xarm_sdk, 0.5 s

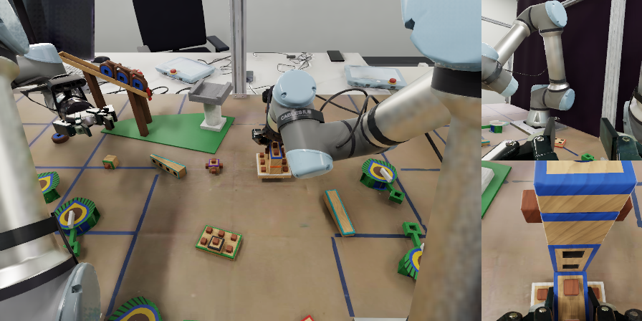R 554 -115 96, 53 2 -85, 3 -100 0, 32. L 427 294 242, -68 -72 17, -72 69 8, 46. Camera -67 -31 587, 74 2 -67, 2 -100 -1
right.set_servo_cartesian([554.4, -115.5, 95.5, -179.8, -32.1, 1.6])
right.set_gripper_position(310)
left.set_servo_cartesian([427.3, 293.5, 242.0, 25.1, -79.2, 21.2])
left.set_gripper_position(448)

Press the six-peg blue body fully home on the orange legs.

right.set_servo_cartesian([558.2, -138.5, 87.0, -179.8, -31.4, -1.5])
right.set_gripper_position(2)
left.set_servo_cartesian([427.3, 293.5, 242.3, 25.1, -79.2, 21.3])
left.set_gripper_position(447)
